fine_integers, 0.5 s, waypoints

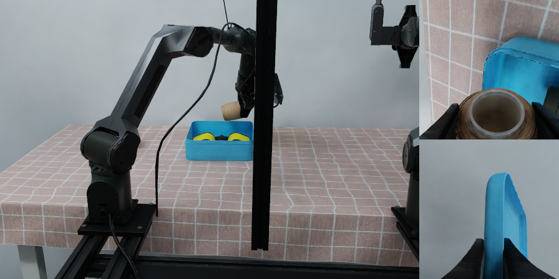R 394 -352 308, 97 -15 -17, 17 -2 98, 10. L 474 40 108, 46 11 -88, -88 -9 -47, 44. Camera -735 57 419, 95 6 -32, 6 -100 -1
39375,-35172,30781,14098,12159,10194,1005,47377,3972,10841,-20300,17981,-3874,4438

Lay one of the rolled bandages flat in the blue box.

39381,-35174,30764,14115,12147,10184,52,47614,3584,7388,-20450,17223,-5848,3324
